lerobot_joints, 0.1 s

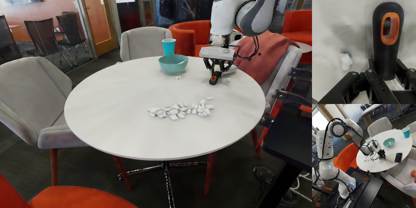R joints -19 42 1 -124 -62 165 120, 502 -128 21, 4 -20 -98, 98 19 0, 37. Camera 184 625 371, 60 -58 -55, -73 -68 -7
{"j1.pos": -18.7, "j2.pos": 42.0, "j3.pos": 1.1, "j4.pos": -124.2, "j5.pos": -62.0, "j6.pos": 165.2, "j7.pos": 120.1, "grip.pos": 42}

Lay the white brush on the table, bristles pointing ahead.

{"j1.pos": -18.7, "j2.pos": 42.0, "j3.pos": 1.1, "j4.pos": -124.2, "j5.pos": -62.0, "j6.pos": 165.2, "j7.pos": 120.1, "grip.pos": 0}
